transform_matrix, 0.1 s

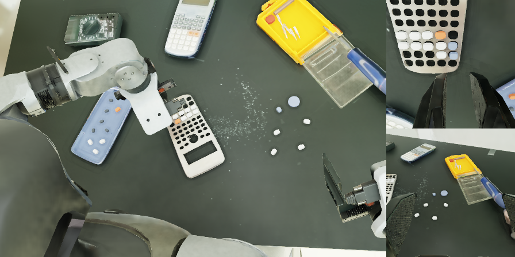R 171 -278 162, 89 36 -27, 37 -93 -2, 82. L 284 56 35, 0 2 -100, -50 87 1, 21. Camera 10 -214 702, 32 27 -91, 9 -96 -25
right matrix: 0.258 0.372 0.891 0.171 0.084 -0.928 0.363 -0.278 0.962 -0.019 -0.271 0.162; gripper: 0.082
left matrix: -0.868 -0.496 0.002 0.284 -0.496 0.868 0.016 0.056 -0.010 0.013 -1.000 0.035; gripper: 0.021

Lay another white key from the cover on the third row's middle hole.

right matrix: 0.258 0.373 0.891 0.171 0.085 -0.928 0.363 -0.278 0.962 -0.018 -0.271 0.163
left matrix: -0.907 -0.422 -0.006 0.256 -0.422 0.907 0.009 0.105 0.002 0.011 -1.000 0.043; gripper: 0.022
